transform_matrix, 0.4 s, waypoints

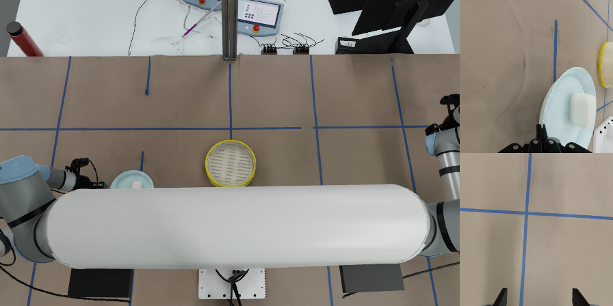R 453 -841 210, -1 -4 -100, 2 -100 4, 88. L 288 506 66, -1 -65 -76, 0 -76 65, 3. Camera -154 17 1636, 36 -1 -93, -2 -100 0
right matrix: 1.000 0.022 -0.008 0.453 0.021 -0.999 -0.039 -0.841 -0.008 0.039 -0.999 0.210; gripper: 0.088
left matrix: 1.000 -0.003 -0.007 0.288 -0.007 -0.762 -0.647 0.506 -0.003 0.647 -0.762 0.066; gripper: 0.003

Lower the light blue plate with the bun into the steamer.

left matrix: 1.000 -0.008 -0.008 0.301 -0.011 -0.770 -0.638 0.461 -0.001 0.638 -0.770 0.154; gripper: 0.000
